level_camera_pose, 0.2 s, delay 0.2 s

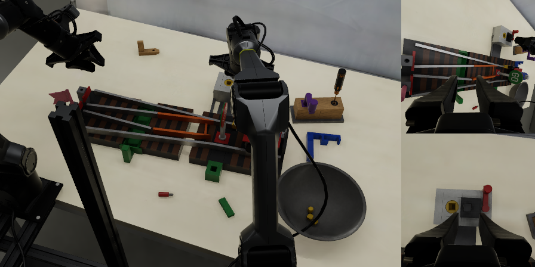R 107 855 890, 8 90 42, 97 2 -22, 29. L -255 753 823, 56 81 19, 83 -56 -6, 28. Camera 960, 0 78 63, 100 0 0
R527714472508590542597502478029 L436688456556581519583444494028

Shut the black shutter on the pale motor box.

R526716474510591541597500477029
